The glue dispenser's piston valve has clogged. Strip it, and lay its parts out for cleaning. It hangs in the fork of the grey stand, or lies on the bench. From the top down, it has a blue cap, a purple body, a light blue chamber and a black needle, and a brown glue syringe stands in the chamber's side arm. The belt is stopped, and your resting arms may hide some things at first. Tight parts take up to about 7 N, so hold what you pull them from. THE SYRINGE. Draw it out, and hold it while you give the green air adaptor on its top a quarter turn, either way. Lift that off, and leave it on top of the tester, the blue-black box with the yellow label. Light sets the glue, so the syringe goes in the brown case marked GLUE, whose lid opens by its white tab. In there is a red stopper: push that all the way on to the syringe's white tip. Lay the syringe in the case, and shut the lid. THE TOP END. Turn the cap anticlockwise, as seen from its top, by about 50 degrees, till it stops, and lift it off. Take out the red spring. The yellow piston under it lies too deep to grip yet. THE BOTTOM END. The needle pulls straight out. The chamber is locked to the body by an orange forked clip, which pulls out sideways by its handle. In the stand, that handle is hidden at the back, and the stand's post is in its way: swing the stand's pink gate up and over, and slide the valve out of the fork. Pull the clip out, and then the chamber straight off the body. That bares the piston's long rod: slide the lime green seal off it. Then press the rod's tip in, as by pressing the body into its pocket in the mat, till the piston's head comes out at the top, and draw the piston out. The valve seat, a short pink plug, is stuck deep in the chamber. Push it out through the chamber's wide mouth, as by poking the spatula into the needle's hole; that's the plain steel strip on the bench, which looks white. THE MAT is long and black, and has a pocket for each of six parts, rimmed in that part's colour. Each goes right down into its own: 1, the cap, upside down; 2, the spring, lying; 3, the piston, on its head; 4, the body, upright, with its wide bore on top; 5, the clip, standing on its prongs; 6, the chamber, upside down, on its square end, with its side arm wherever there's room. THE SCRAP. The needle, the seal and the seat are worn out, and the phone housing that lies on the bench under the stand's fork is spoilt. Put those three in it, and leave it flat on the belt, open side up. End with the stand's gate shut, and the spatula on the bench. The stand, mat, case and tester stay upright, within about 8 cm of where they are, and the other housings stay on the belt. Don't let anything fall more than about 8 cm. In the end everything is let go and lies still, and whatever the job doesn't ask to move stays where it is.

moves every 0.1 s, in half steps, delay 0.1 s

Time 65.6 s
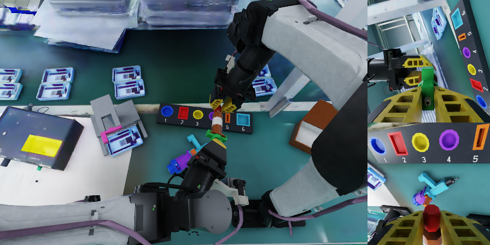C566 R524613309466591475593528475017 L521606284545527585468594487011

R497490462482500501490
R497490462484500501490
R499494480490500501490
R502496496498502502490
R502496496
R502496494
R500496494496502502529
R500496494496502502529
R502496496496502502524
R503500508
R505502512506500498500
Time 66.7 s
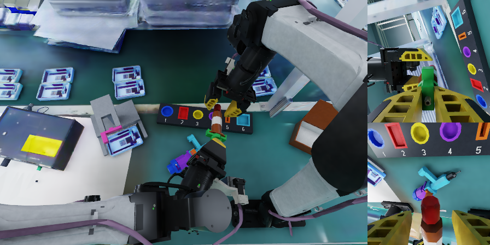C566 R523612307465589471592528474045 L521606284545527585468594487011

R505502514506500498500
R505502514506500498500
R500498496510502497500
R495494480514502495500
R494492468514502495500
R495494478510502495500
